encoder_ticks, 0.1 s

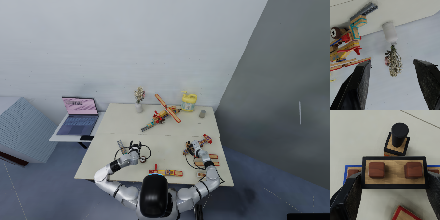R joints -68 -74 85 25 83 13 25, 377 -249 67, 61 36 -71, 50 -87 -1, 63. L joints -79 83 -61 -31 63 -30 -65, 352 186 209, 86 16 -48, -2 96 29, 51. Camera -57 -44 1066, 65 2 -76, 3 -100 -1
1280,1203,3018,2330,2991,2192,2335,63,1150,2994,1351,1694,2770,1708,1306,51

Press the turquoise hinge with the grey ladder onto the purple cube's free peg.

1280,1203,3018,2330,2991,2192,2335,23,1172,2988,1335,1812,2724,1708,1345,51
